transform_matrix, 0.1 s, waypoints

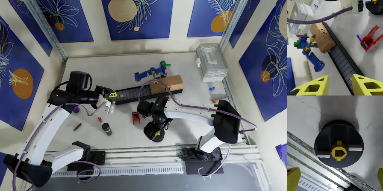R 115 -80 103, -1 0 -100, 66 -75 -1, 92. L 209 124 279, 30 -71 -64, -63 35 -69, 25. Camera -196 -23 941, 53 1 -85, -3 -100 -3
right matrix: 0.749 0.663 -0.011 0.115 0.663 -0.749 -0.001 -0.080 -0.009 -0.007 -1.000 0.103; gripper: 0.092
left matrix: -0.712 -0.634 0.301 0.209 -0.611 0.349 -0.710 0.124 0.345 -0.690 -0.636 0.279; gripper: 0.025

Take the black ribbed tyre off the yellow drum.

right matrix: 0.761 0.649 -0.003 0.119 0.649 -0.760 0.007 -0.078 0.002 -0.007 -1.000 0.079; gripper: 0.093
left matrix: -0.713 -0.633 0.302 0.209 -0.612 0.352 -0.708 0.124 0.342 -0.690 -0.638 0.279
